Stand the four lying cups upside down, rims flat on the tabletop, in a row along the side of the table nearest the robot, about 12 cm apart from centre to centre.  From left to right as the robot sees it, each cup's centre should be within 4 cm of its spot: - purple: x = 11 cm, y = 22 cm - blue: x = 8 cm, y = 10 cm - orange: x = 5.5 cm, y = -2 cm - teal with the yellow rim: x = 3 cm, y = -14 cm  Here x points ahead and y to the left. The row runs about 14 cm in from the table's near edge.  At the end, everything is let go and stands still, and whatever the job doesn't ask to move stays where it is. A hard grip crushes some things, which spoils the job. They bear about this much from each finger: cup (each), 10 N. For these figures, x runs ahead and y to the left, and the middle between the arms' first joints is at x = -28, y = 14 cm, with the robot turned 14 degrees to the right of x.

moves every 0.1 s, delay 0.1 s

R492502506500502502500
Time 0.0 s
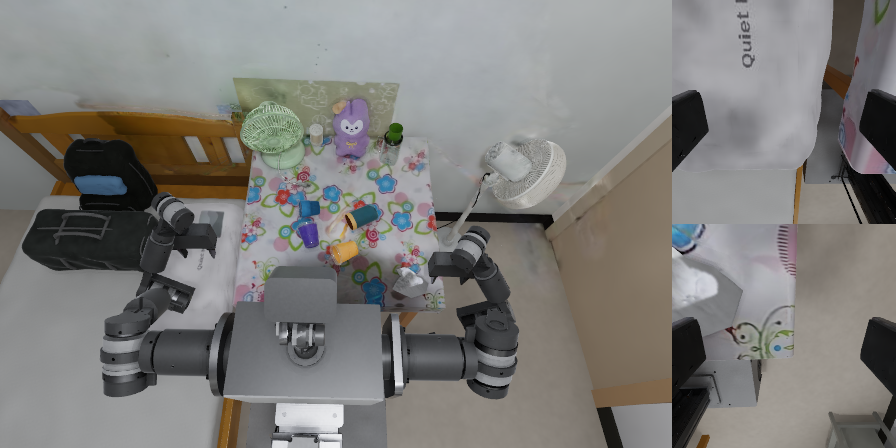C561 R594781354503600497600497495086e620752320 L389783376501600495600499499086e370753336

R485502513500503505500
R471502522499507507500e496491514
R460502529498511509500e491489520
R451499532496514509500
R444496533495518509500
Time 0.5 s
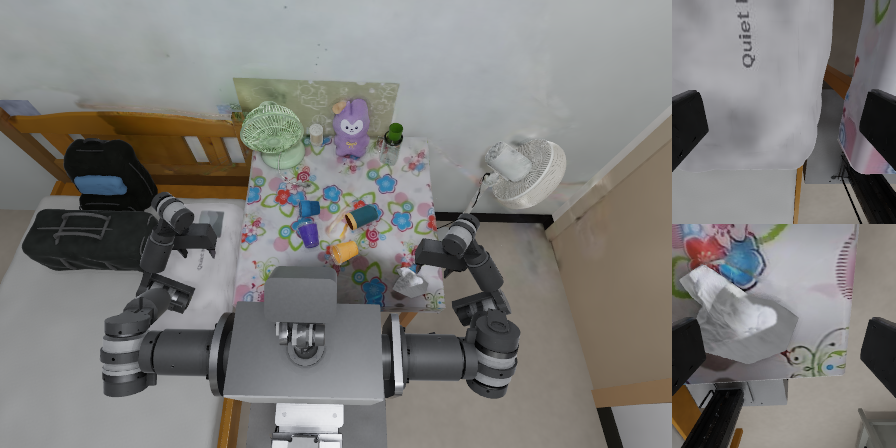C561 R580783363491599493598508481086e615750326 L389783376501600495600499499086e370753336

R441492532494520507500
R440491529493521506500
R439489526493523504500
R439488524492525503500
R438487521491526502489
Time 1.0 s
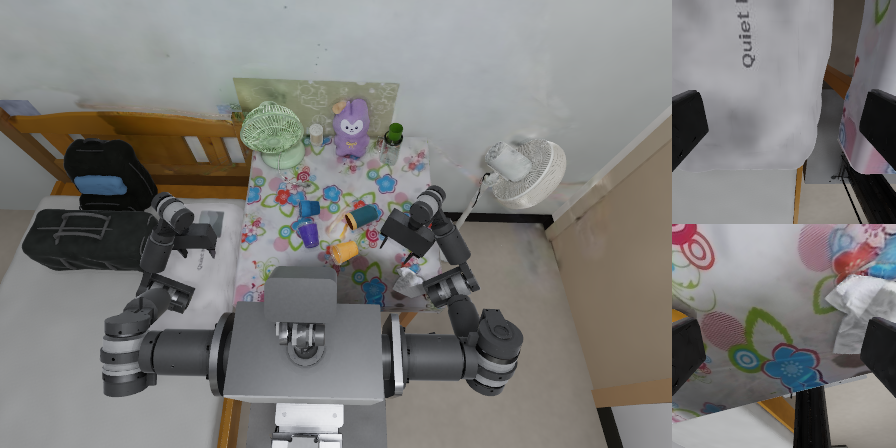C561 R549780378477597487580511441086e594744340 L389783376501600495600499499086e370753336

R438488519491527501489
R442495516492525501500
R447502513493522501500
R467510507496513500500
R485516502499504500500
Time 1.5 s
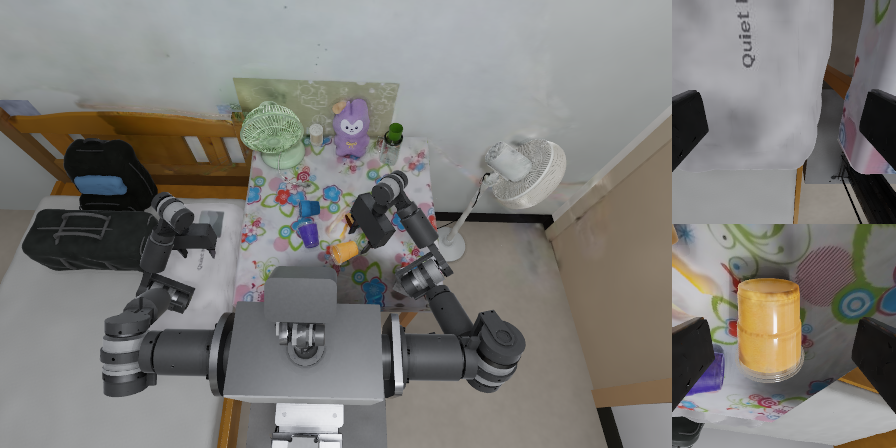C561 R520779387470594484546500411076e574735347 L389783376501600495600499499086e370753336

R496510501e505502499
R499502501e507499501
R501499502
R501499502
R500498502
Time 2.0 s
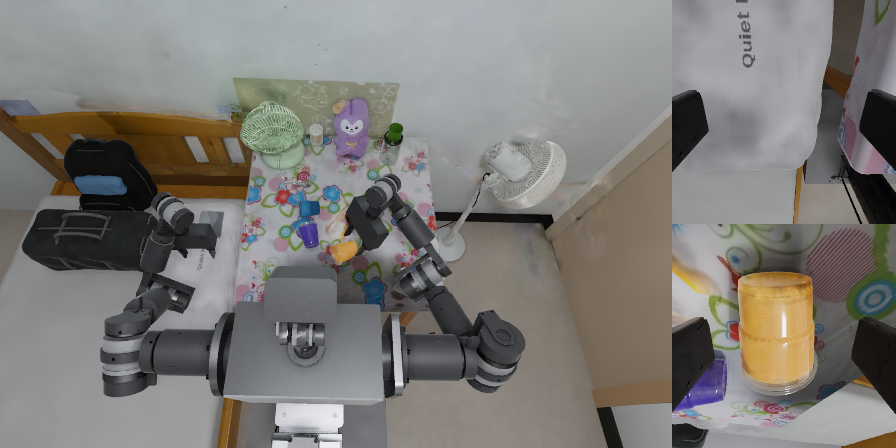C561 R518783387470594484544498410076e573735346 L389783376501600495600499499086e370753336

R500498501
hold
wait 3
R498509501
R497518502501500501500
R496523500
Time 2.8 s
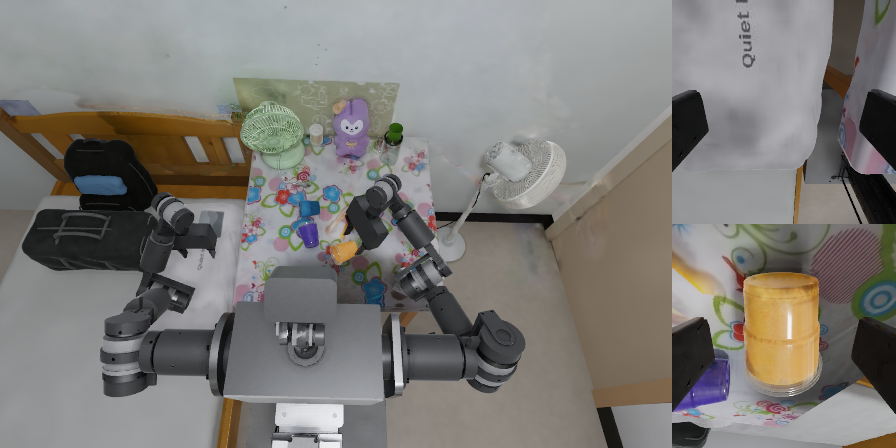C561 R517785388469594485544500410076e573736346 L389783376501600495600499499086e370753336

R495526498
R496521498
R496515498e504501499
R497510499e506499501
R500507500
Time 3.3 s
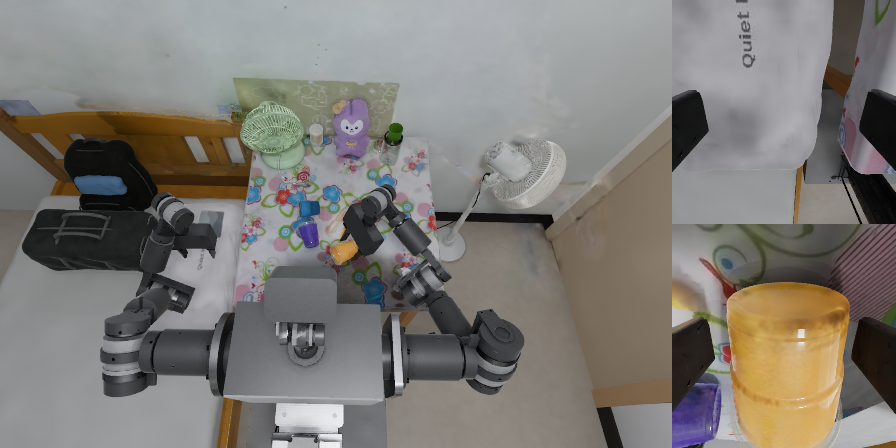C561 R515795387469594485544501410076e574739344 L389783376501600495600499499086e370753336

R500503500
hold
hold
hold
R500500500500500500481
R500500500500500500481
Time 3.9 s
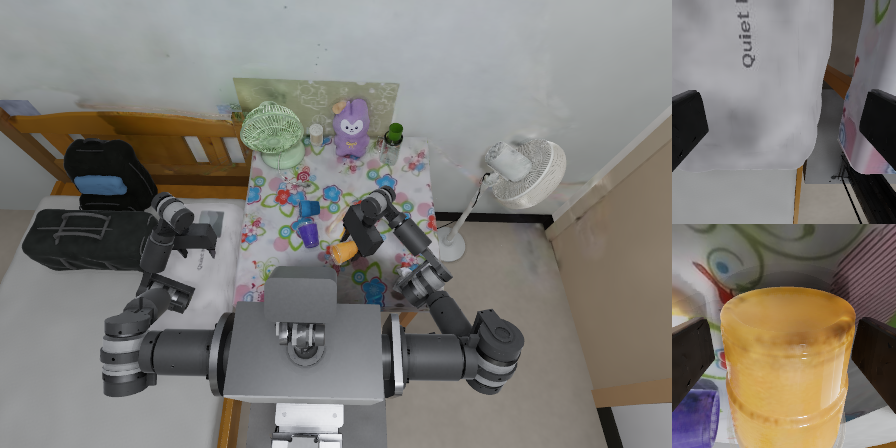C561 R515796387469594485544500410070e574739344 L389783376501600495600499499086e370753336

R500500500500500500493
hold
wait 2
R500490499
R500480499
R500474500
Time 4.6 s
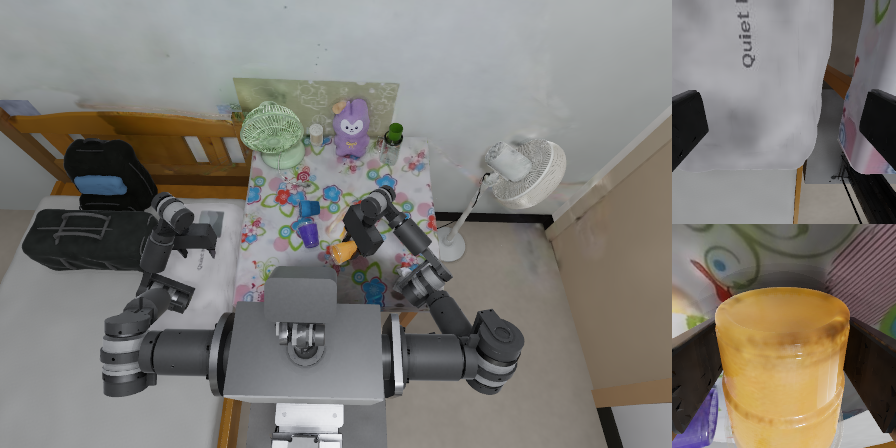C561 R515794387469594485544500410059e574739344 L389783376501600495600499499086e370753336

R500472501
R500483501
R500495500
hold
hold
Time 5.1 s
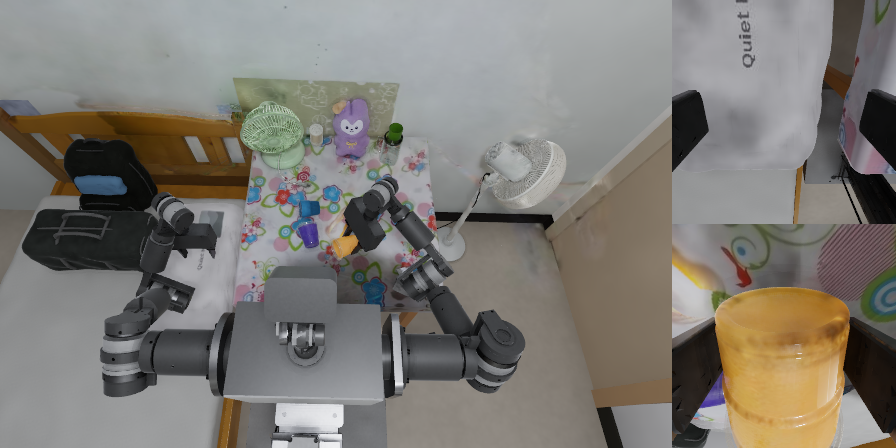C561 R515785387469594486544501410059e574735346 L389783376501600495600499499086e370753336

hold
R500499502505497496500
R500499504511495493500
R499497507520492487500
R500495509527489482500
R498492509533486478500
R499490510536486476500
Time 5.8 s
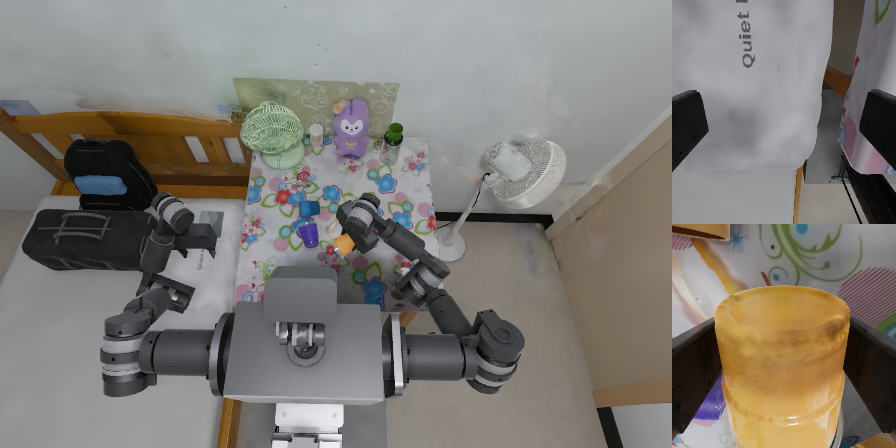C561 R515783391492598516558517421059e571737344 L389783376501600495600499499086e370753336

R498490506536486475500
R498491504535487475500
R496494498534486475500
R495497493534486474500
R493498479533485474500
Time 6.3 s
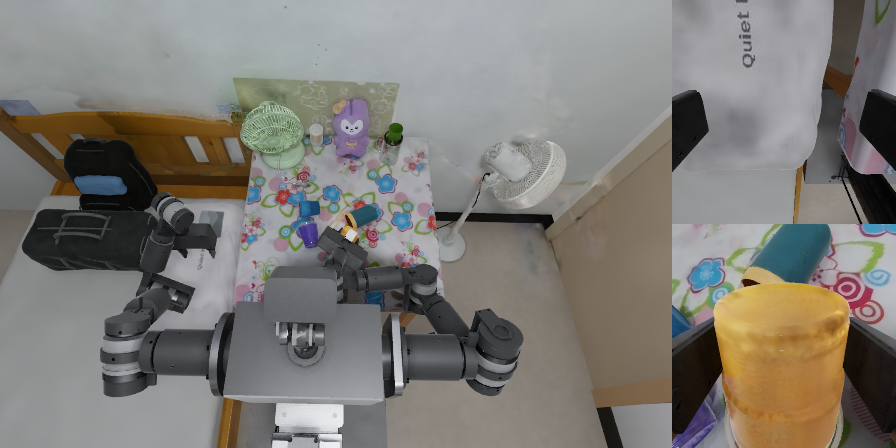C561 R514779393521564574586524455059e564740340 L389783376501600495600499499086e370753336

R491498467531483474500
R490503462523484479500
R490508463516487484500e491521477
R494515479508493492500e498520480
R498521493503497498500
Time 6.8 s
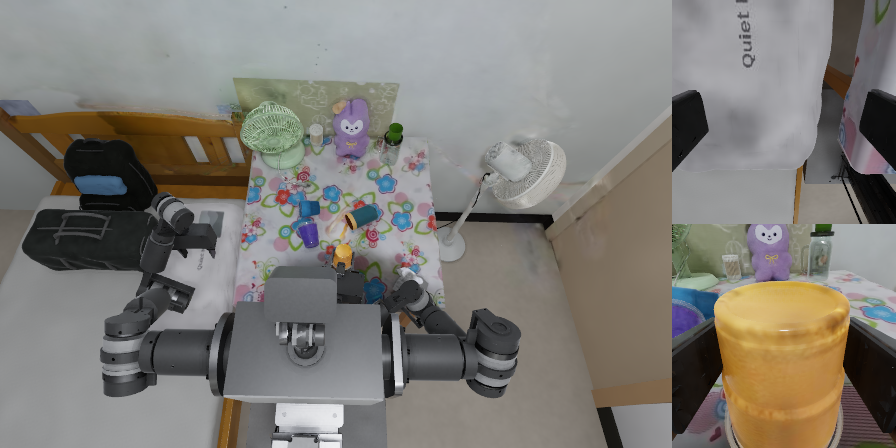C561 R509781377515519597599501485059e557748331 L389783376501600495600499499086e370753336

R500518499
R500513499
R500506500
R500502500e502504496
Re502504497
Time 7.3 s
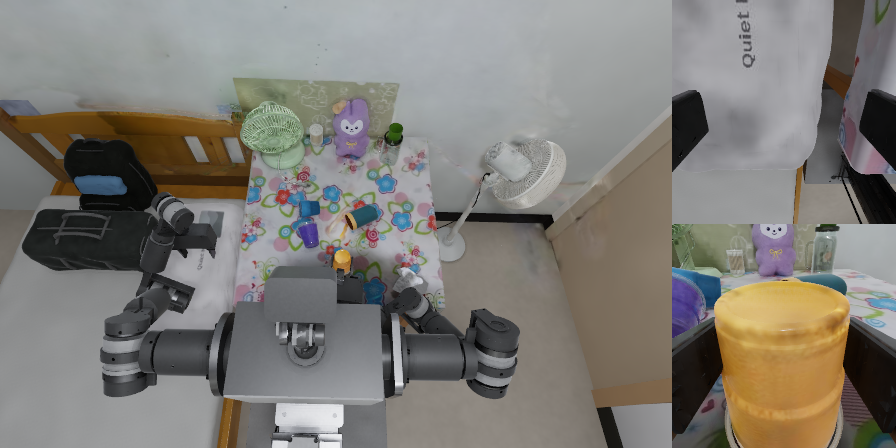C561 R509787376513517598599500487059e557752327 L389783376501600495600499499087e370753336

hold
hold
hold
R500498497500500500527
R499496493500500500527
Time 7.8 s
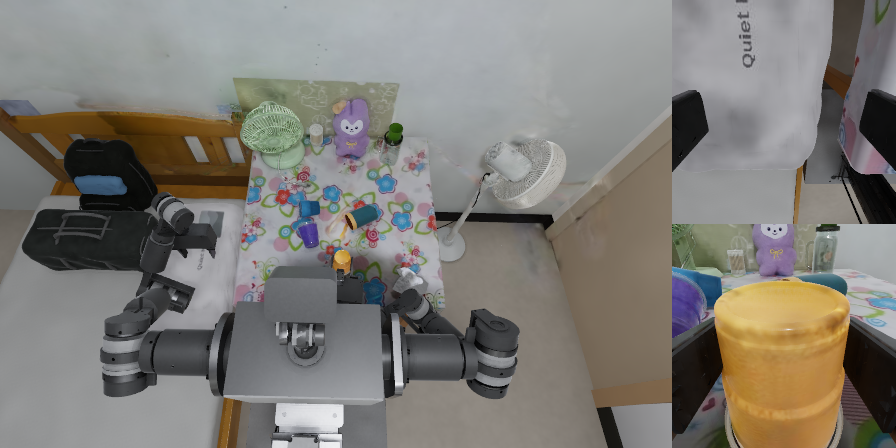C561 R509787376513517598599500487068e557753327 L389783376501600495600499499087e370753336

R499492487499500499508
R498489482
R497477496499497495500e505498505
R497465511498494490500e511490518
R488477536493491491500
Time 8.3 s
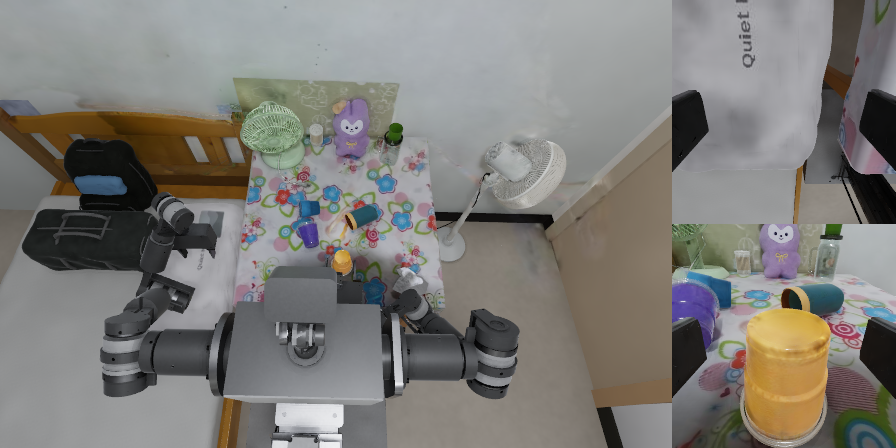C561 R507779372510519598599493491085e557751328 L389783376501600495600499499087e370753336

R476494554487489492500
R464504548476488496492
R455508534467487500492
R456506513464487504500e503486510
R460503497464489506500e496493503
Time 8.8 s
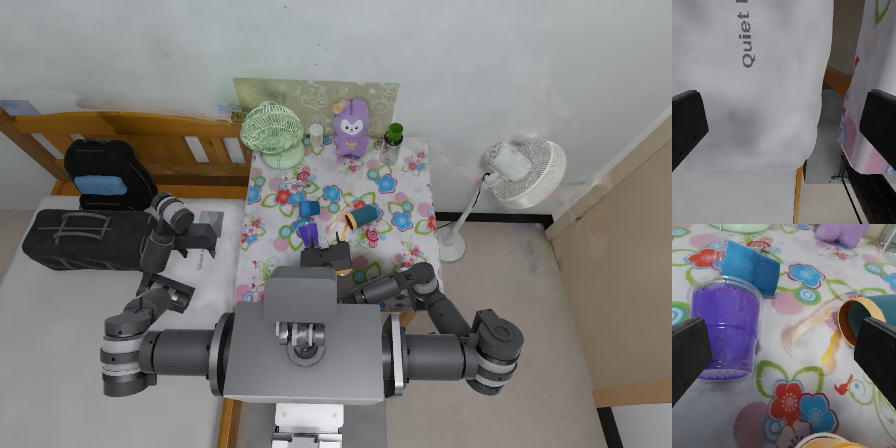C561 R492778393493556582598487518079e563738341 L389783376501600495600499499087e370753336

R473510496477494505500
R486514503490497503500
R496511503496499500500
R499503501
hold
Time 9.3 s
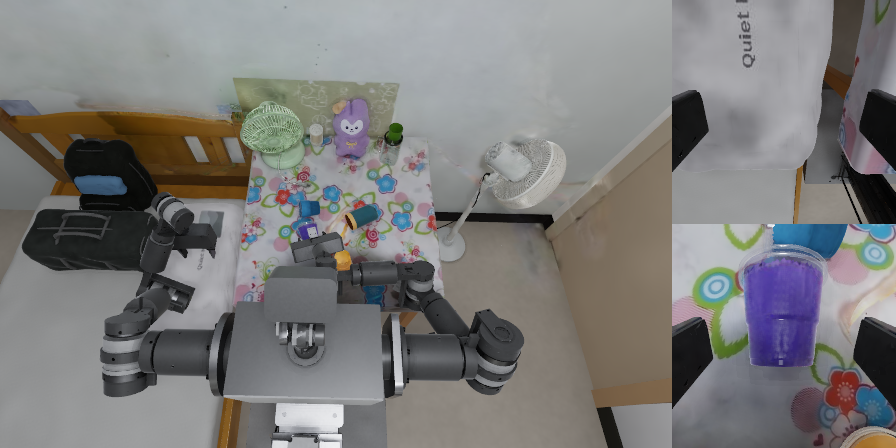C561 R482783393483577562596499528078e562736342 L389783376501600495600499499087e370753336

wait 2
R498508505
R497516509500501501500
R497521511
R496524513
R497520510
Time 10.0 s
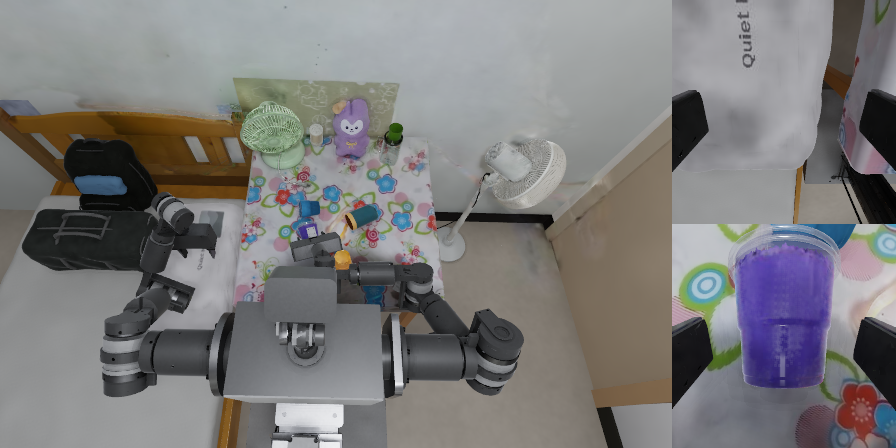C561 R481790397483577562596500527078e561738341 L389783376501600495600499499087e370753336

R497515506e496507494
R498510504e497506495
R499507503
R499503502
hold
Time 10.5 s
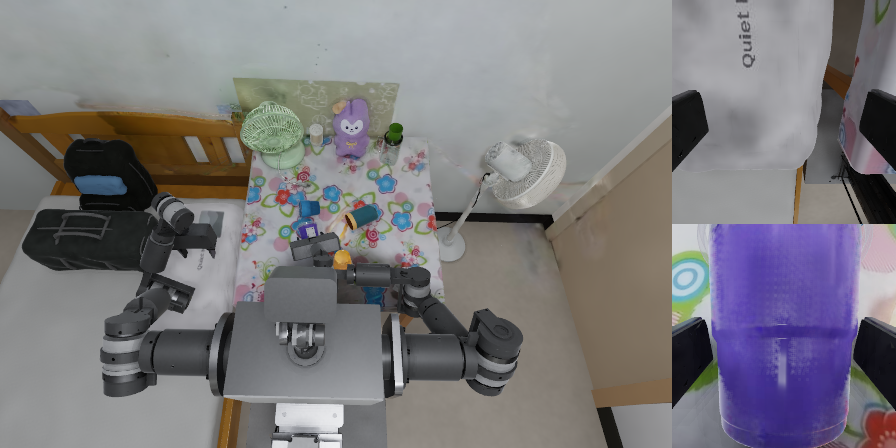C561 R480796400483577562596500527078e560740339 L389783376501600495600499499087e370753336

hold
hold
R500500500500501500481
R500500500500501500481
R500500500500500500493
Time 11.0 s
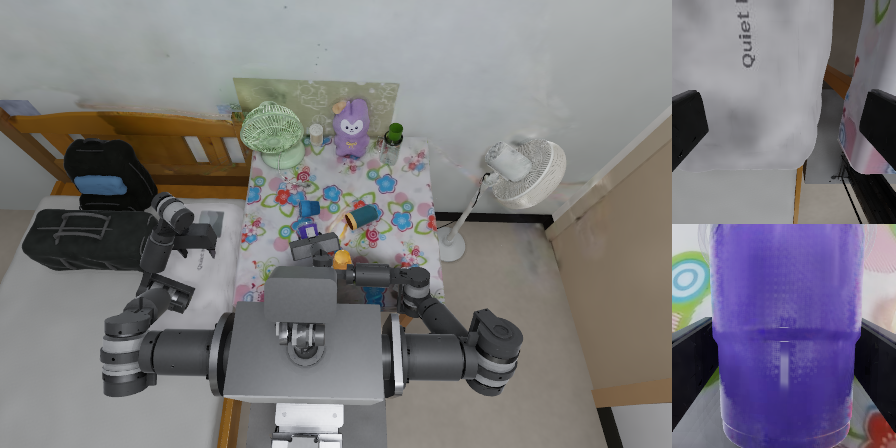C561 R480796400483577562596500527064e559740339 L389783376501600495600499499087e370753336

hold
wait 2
R500490500
R500480500
R500474500
R500471500
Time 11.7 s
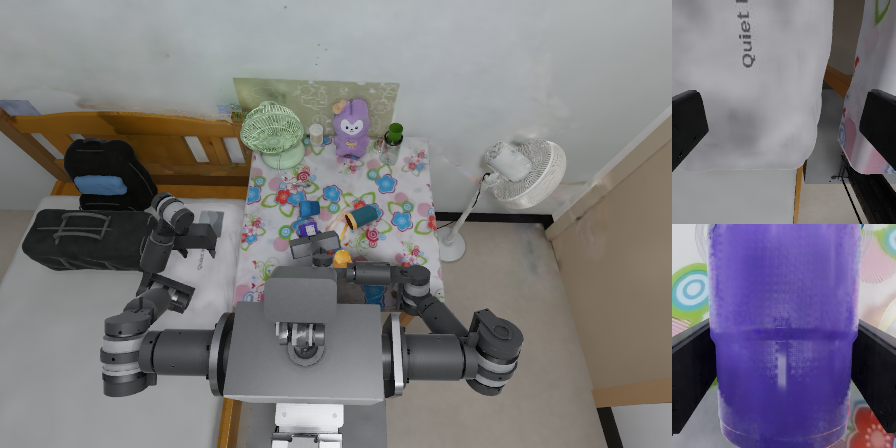C561 R480791400483577562597500526061e559738340 L389783376501600495600499499087e370753336

R500482500
R500495500
hold
hold
R496500498495502505500
R492501495491505510500
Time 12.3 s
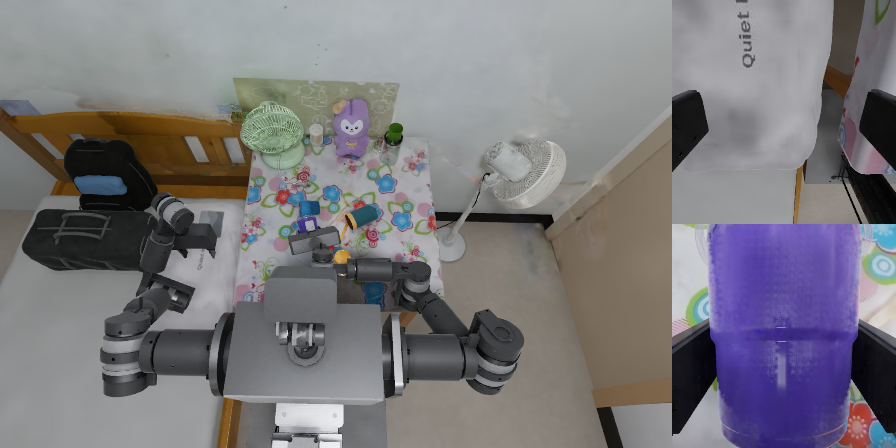C561 R480785400482577561597502526061e559736341 L389783376501600495600499499087e370753336

R486500490484510517500
R481500486477513522500
R477498483472516525500
R475496481470518527500
R474494480469520526500
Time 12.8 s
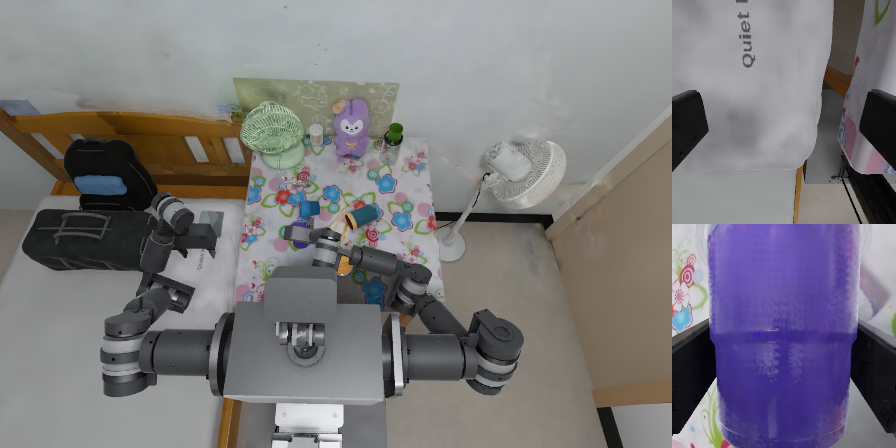C561 R471784393463585536591542495061e559738340 L389783376501600495600499499087e370753336

R475494480468521524500
R475492480467521523500e504503500
R476493481466521522500e507504501
R478494483466521519500
R478494483465521518500
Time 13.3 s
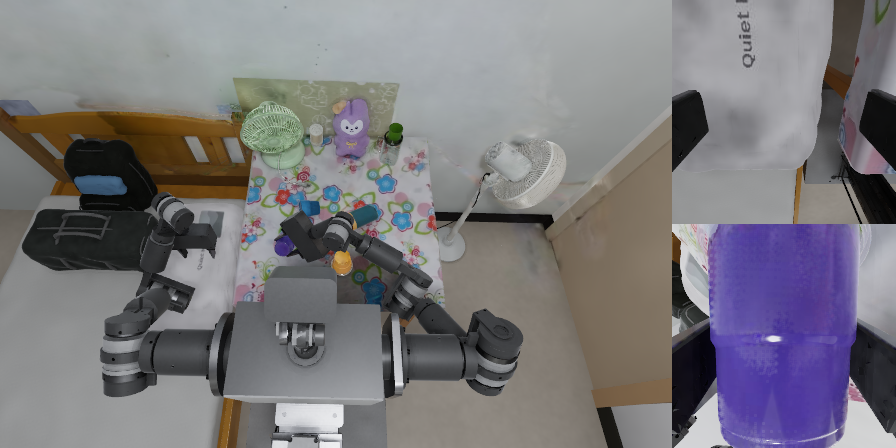C561 R457781383434575507553553433061e560741338 L389783376501600495600499499087e370753336

R478497483464521517500
R479500484464521516500e505514490
R483507488470518512500e505513490
R488515492475515509500
R494519496485509505500
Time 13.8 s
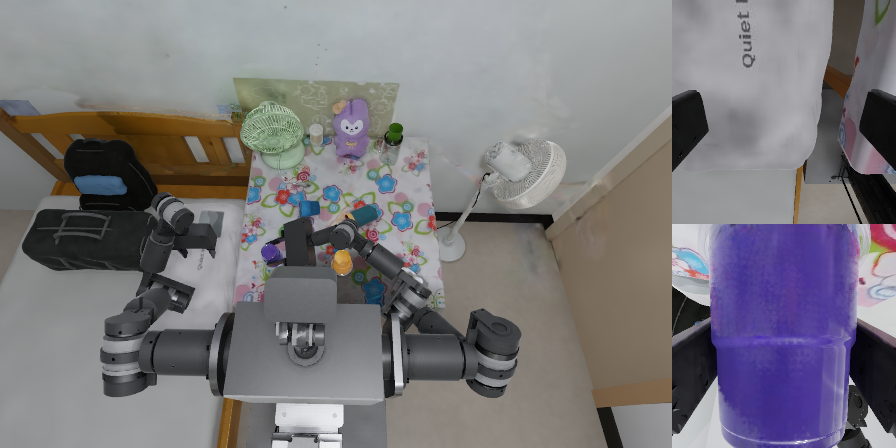C561 R446782376415553496510509401061e560748333 L389783376501600495600499499087e370753336

R498521498494504502500
R500517499e506498504
R500512499e508495508
R501507502
hold
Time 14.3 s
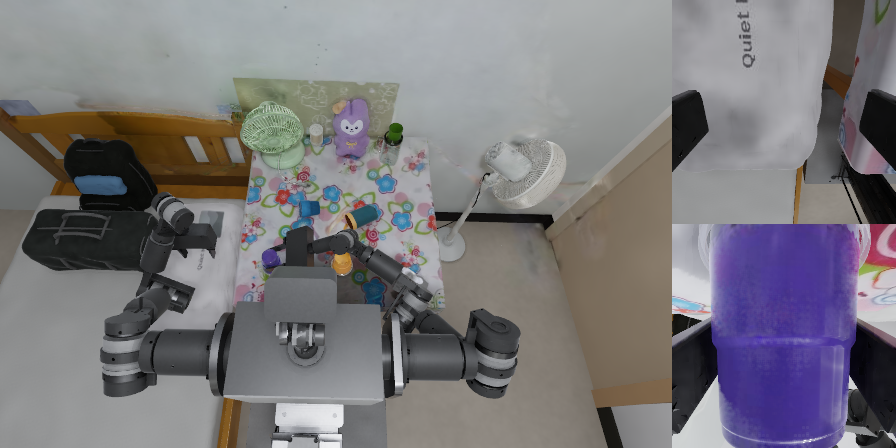C561 R445790375413550496504499400061e562750331 L389783376501600495600499499087e370753336

hold
hold
hold
R503497500500500500524
R505494500500499500524
R510489500500499500508
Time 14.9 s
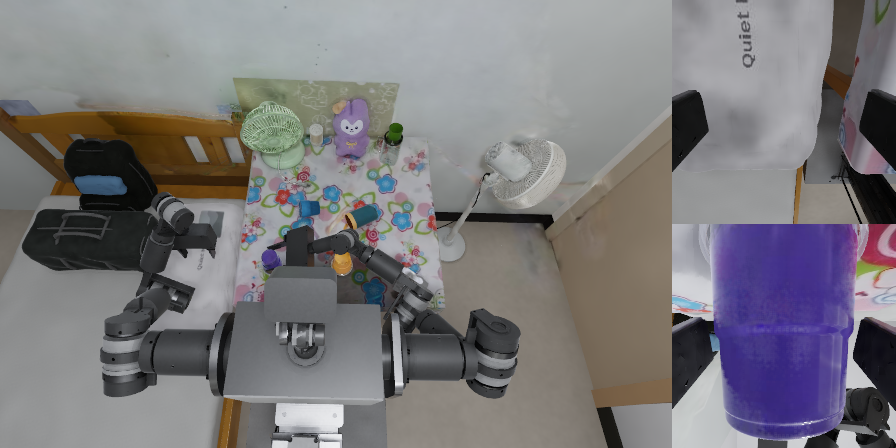C561 R446789375413550496504499400081e563750332 L389783376501600495600499499087e370753336

R514484501e521495512
R527481507503497497500e529489519
R539479514506495494500
R550482524509495490500
R557488531512495487500
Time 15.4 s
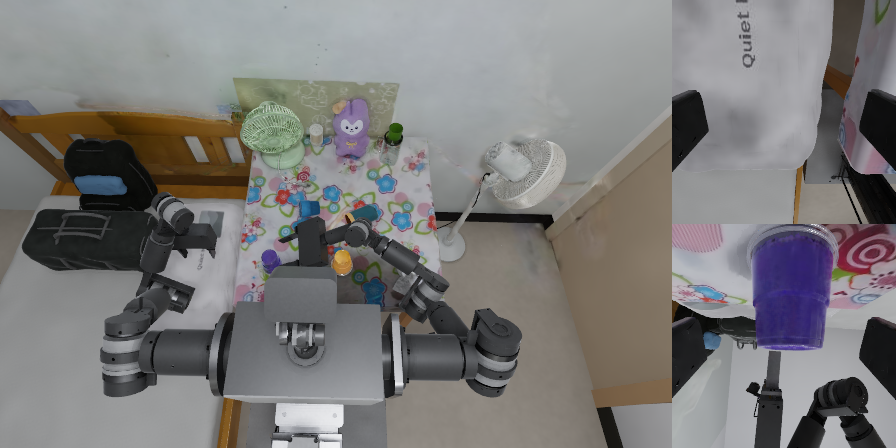C561 R460781378417556494510504401085e574746339 L389783376501600495600499499087e370753336

R560493535513495485500
R560495536513495485500
R560496536513495485500
R560497536512496485500e512485508
R560497535511496484500e508488506
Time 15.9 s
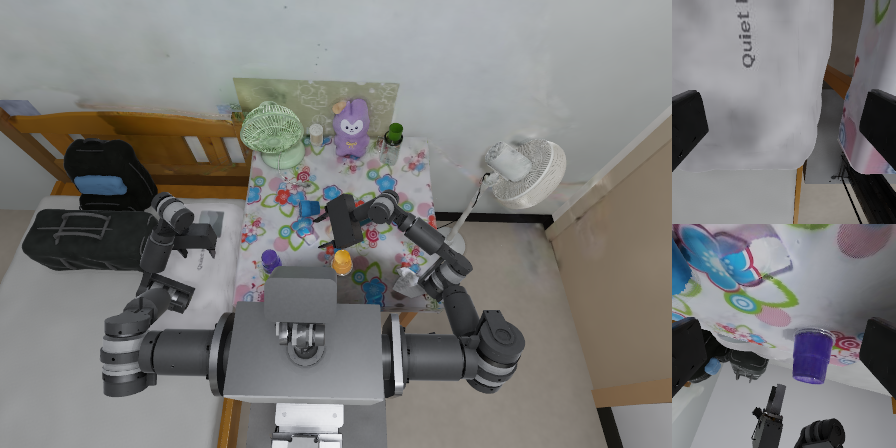C561 R492777396435576502523522405085e587734347 L389783376501600495600499499087e370753336

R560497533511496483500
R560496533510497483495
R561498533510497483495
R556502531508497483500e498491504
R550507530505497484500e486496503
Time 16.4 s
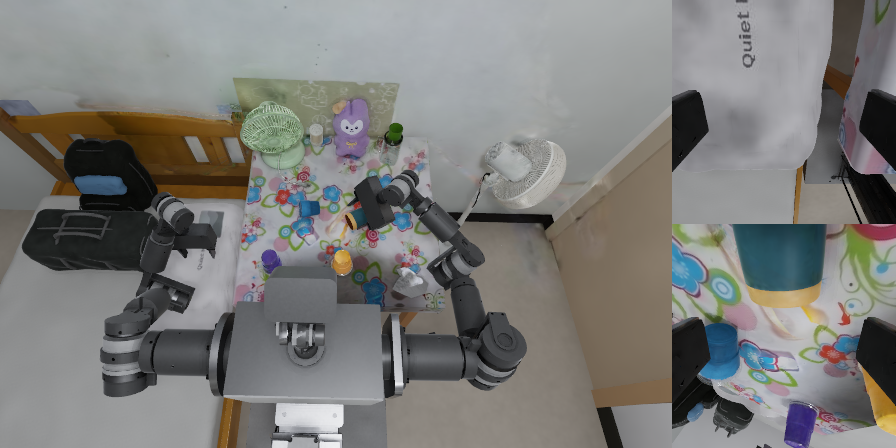C561 R524776413462591514538530413081e592726350 L389783376501600495600499499087e370753336

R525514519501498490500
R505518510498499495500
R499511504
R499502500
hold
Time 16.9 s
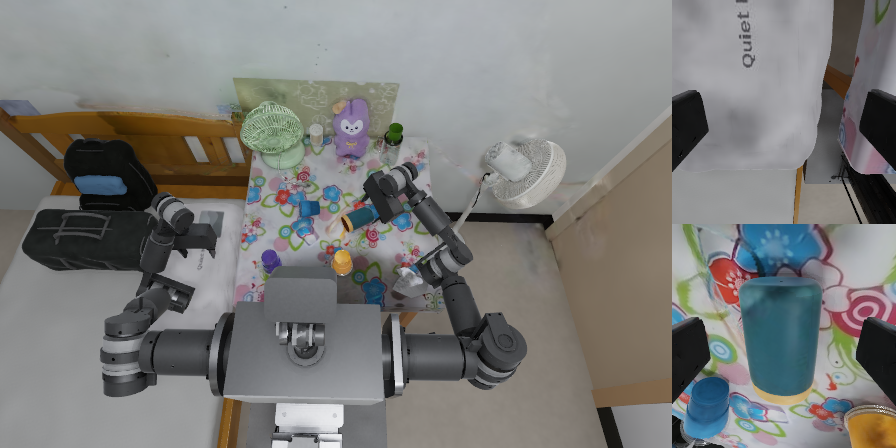C561 R534783420474596514545525414081e585724351 L389783376501600495600499499087e370753336

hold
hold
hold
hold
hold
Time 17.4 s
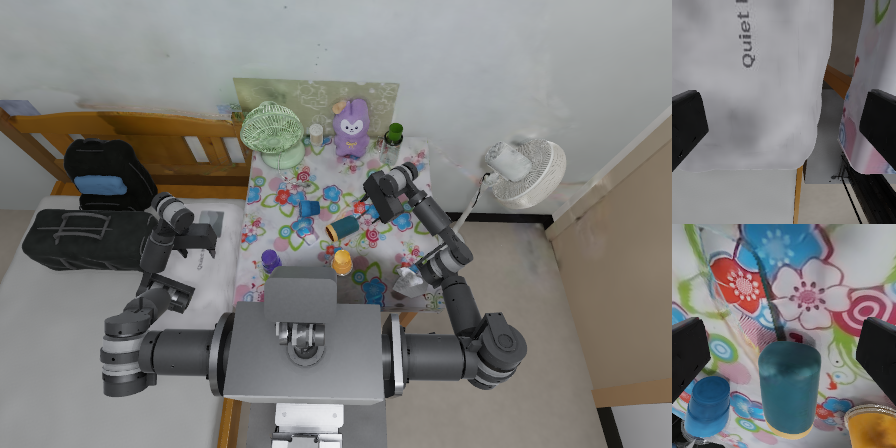C561 R534782420474596514545525414081e585724351 L389783376501600495600499499087e370753336

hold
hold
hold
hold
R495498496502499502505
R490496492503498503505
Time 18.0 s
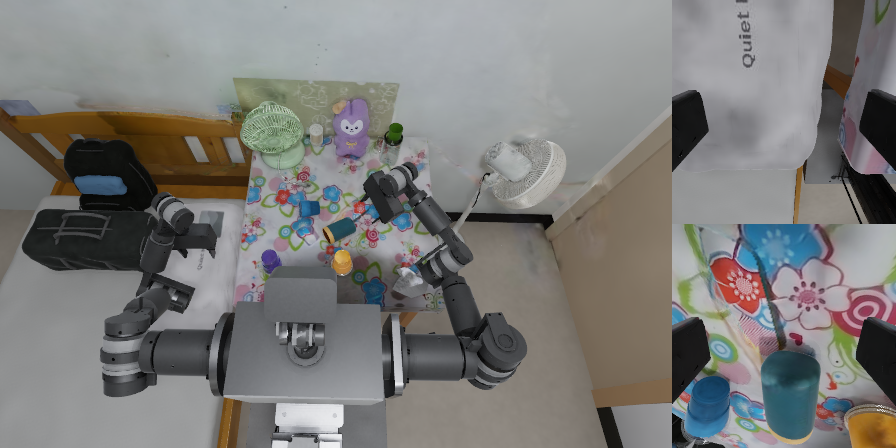C561 R533782420473595515545526415082e584725351 L389783376501600495600499499087e370753336

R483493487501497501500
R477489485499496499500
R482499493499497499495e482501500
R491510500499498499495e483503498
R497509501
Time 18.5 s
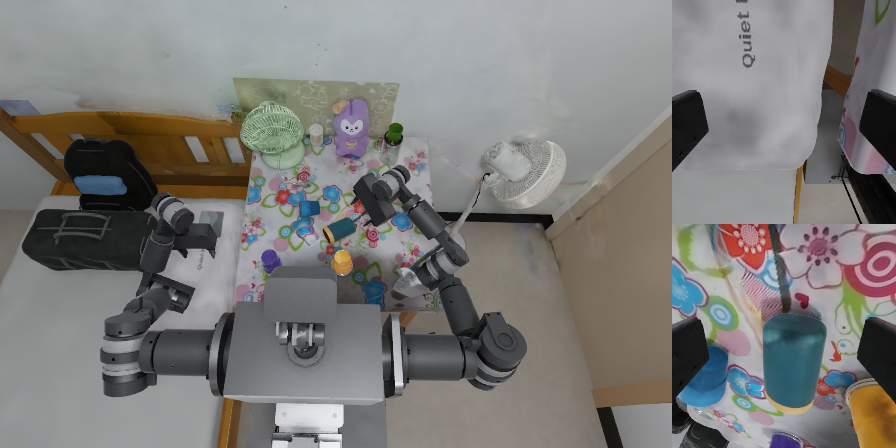C561 R525780415472595514549527417082e582726351 L389783376501600495600499499087e370753336

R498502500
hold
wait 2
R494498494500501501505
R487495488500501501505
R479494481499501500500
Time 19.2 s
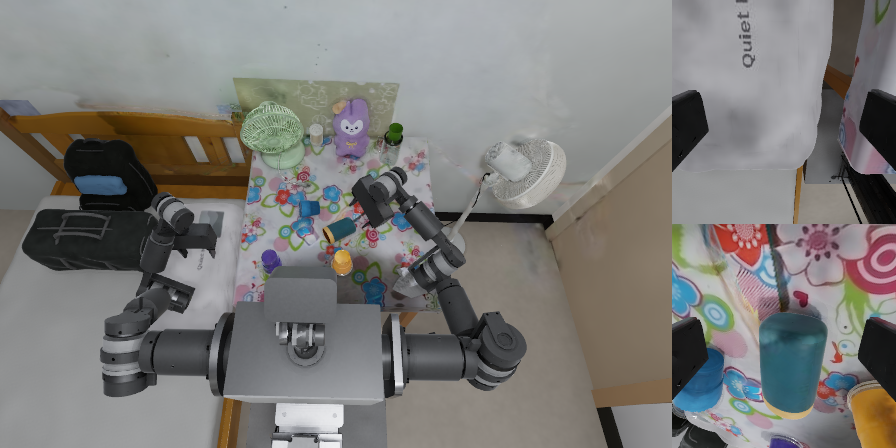C561 R523781414472595514549526417084e580728350 L389783376501600495600499499087e370753336

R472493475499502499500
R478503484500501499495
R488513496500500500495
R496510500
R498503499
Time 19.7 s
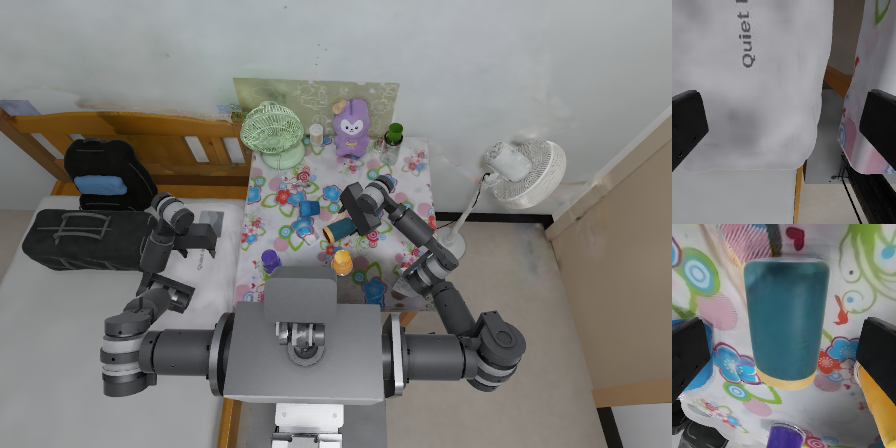C561 R513782407472595513547525415081e576730349 L389783376501600495600499499087e370753336

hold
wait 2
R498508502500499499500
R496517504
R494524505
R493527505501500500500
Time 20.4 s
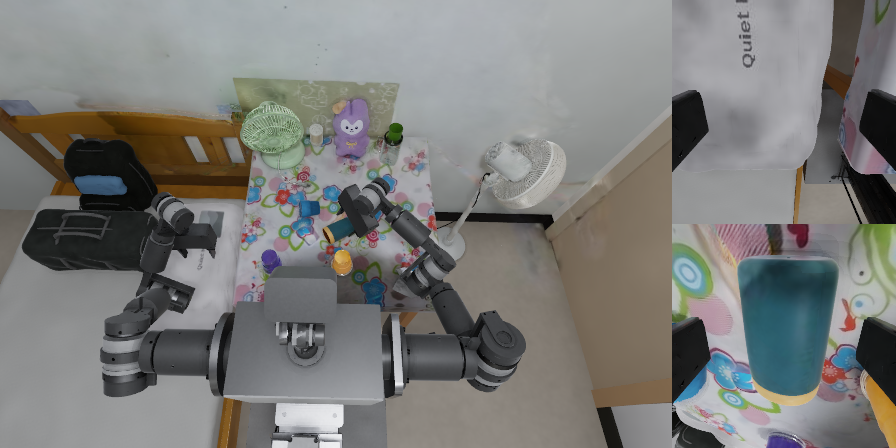C561 R512787408473595513547525416081e574731348 L389783376501600495600499499087e370753336

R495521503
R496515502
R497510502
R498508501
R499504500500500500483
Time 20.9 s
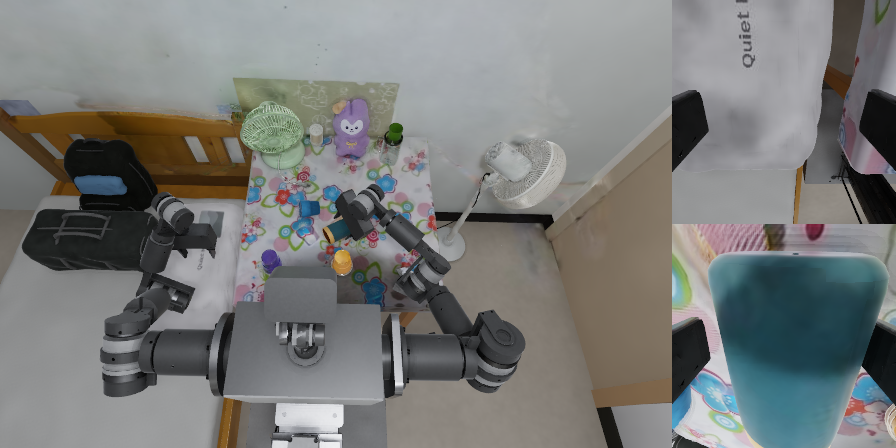C561 R509796410473595514547526416081e571733347 L389783376501600495600499499087e370753336

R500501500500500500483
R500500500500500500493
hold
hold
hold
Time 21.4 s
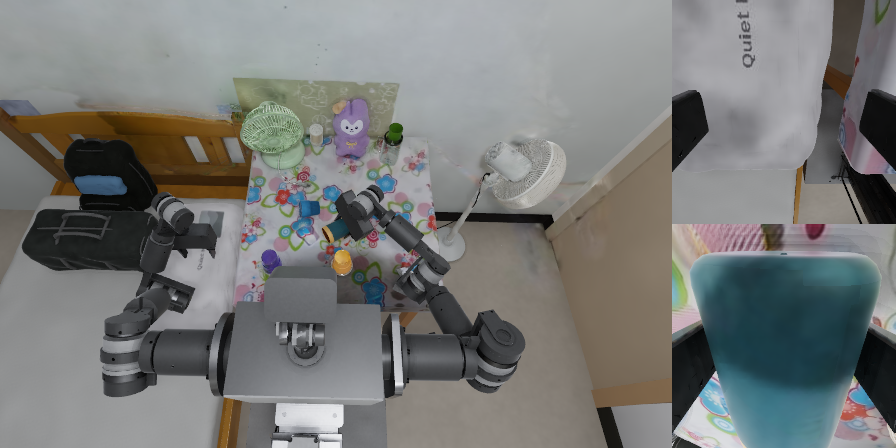C561 R509796410473595514547526416066e571733347 L389783376501600495600499499087e370753336

R500490500
R500480500
R500473501
R500471501
R500483500
R500495500
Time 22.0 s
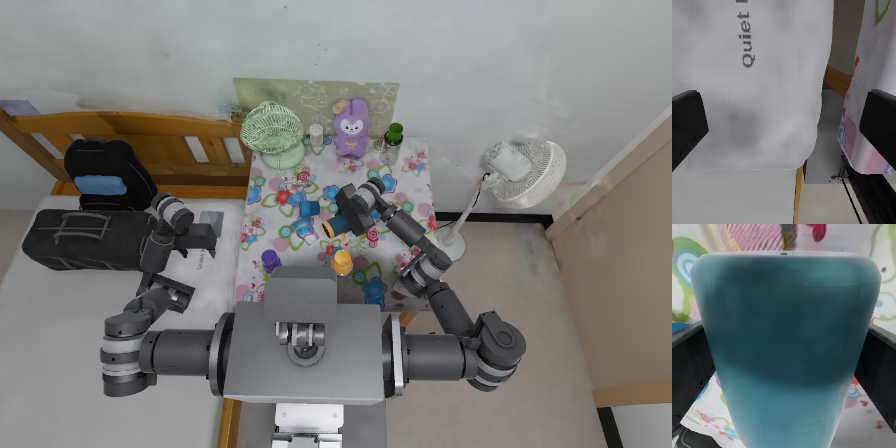C561 R509786410473595514548526416066e571729348 L389783376501600495600499499087e370753336

hold
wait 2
R505499499505497496500
R509498497510494492500
R517496494519490486500
R523494492527487481500
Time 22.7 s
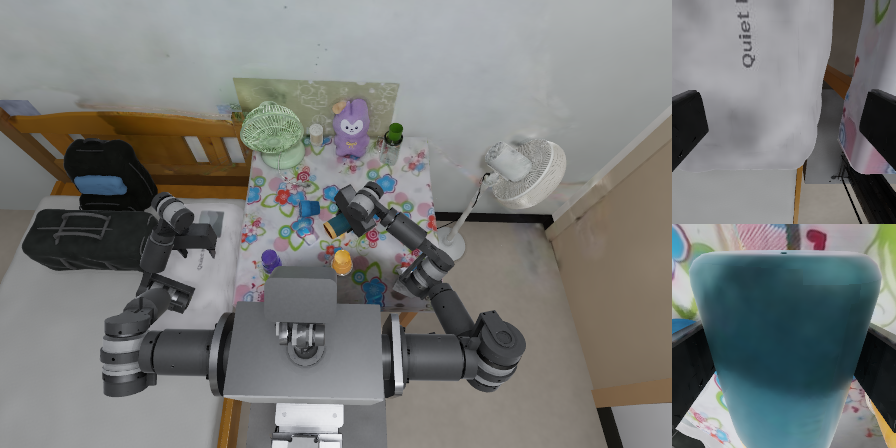C561 R512784409480595523556531423066e574732347 L389783376501600495600499499087e370753336

R529492487533487477500
R532488483536488475500
R532489476535490473500e515528480
R533491471535492471500e510526480
R531493461533494470500
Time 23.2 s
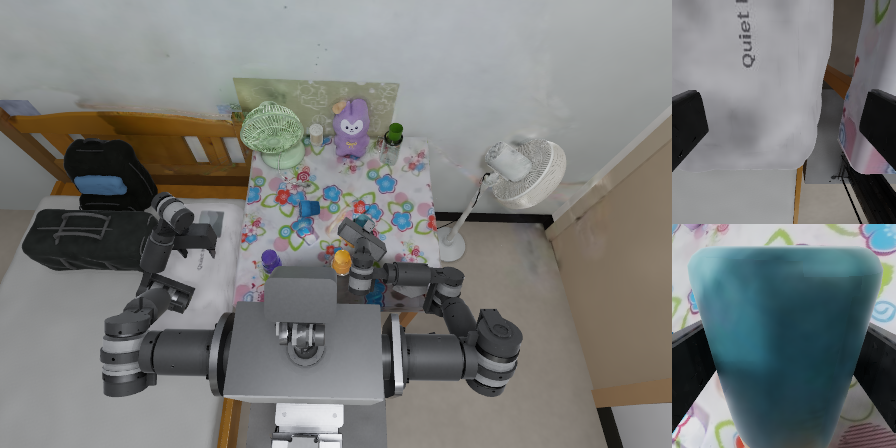C561 R527778400510566574585533459066e584745340 L389783376501600495600499499087e370753336

R531494454531496470500
R524499454523499474500
R519504457517502477500
R510512475510502486500
R503520491503501494500e497515482
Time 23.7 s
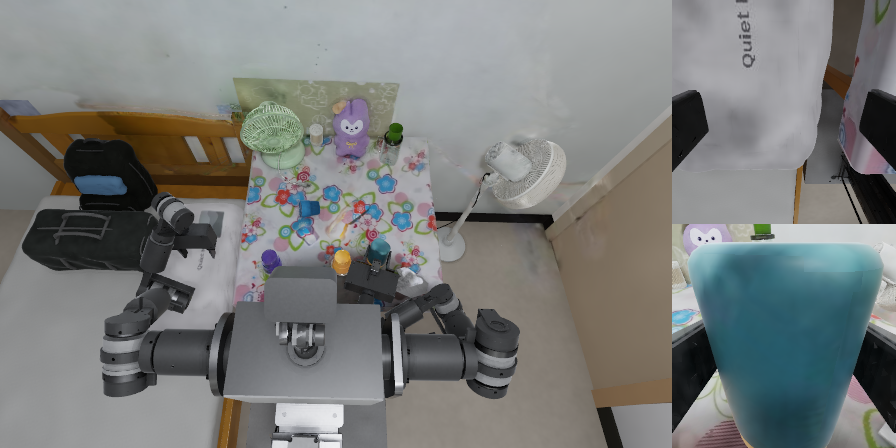C561 R540778378528520594596502471066e580755331 L389783376501600495600499499087e370753336

R501518498e501511486
R500514498
R500506500
hold
hold
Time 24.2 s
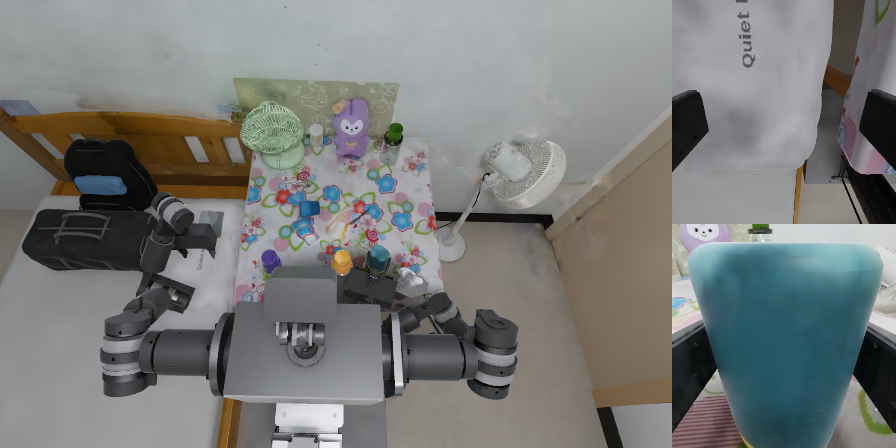C561 R540784377530517594595500470066e579759326 L389783376501600495600499499087e370753336

hold
R499498497500500500520
R498496494500500500520
R497493490501499502506 L508499506501504499500
R495491487501497504500 L516499511502508497500e491490506
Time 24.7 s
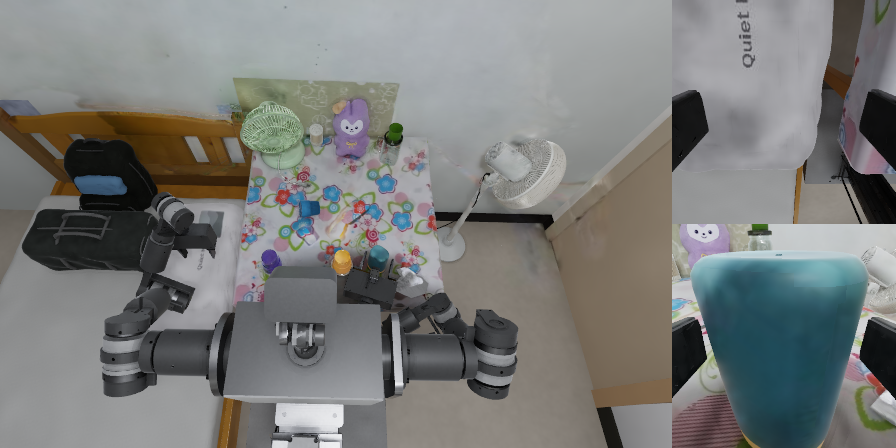C561 R540783375530517594595500470085e580759326 L390783376501600495600499498087e370752336

R496484484502494512500 L531497521504515495500e493486511
R499478481504491520500 L540495528506520493500
R513471497506497527500e535504494 L550494533508523492500
R525467514506503531500e542502493 L554493535510525492500
R536485532499511526500 L556492535511526492500
